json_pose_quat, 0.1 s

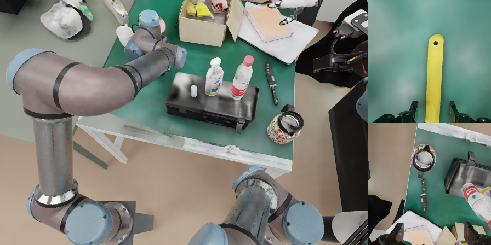R 375 -362 438, 49 0 -87, 1 100 1, 87. L 697 159 25, 0 0 -100, 73 69 0, 48. Camera 8 17 911, 41 2 -91, 0 -100 -2
{"right": {"position": [0.375, -0.362, 0.438], "rotation": [0.252, 0.007, 0.968, 0.004], "gripper": 0.087}, "left": {"position": [0.697, 0.159, 0.025], "rotation": [0.000, 0.395, 0.919, -0.001], "gripper": 0.048}}

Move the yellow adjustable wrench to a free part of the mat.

{"left": {"position": [0.696, 0.160, 0.018], "rotation": [-0.002, 0.396, 0.918, -0.002]}}
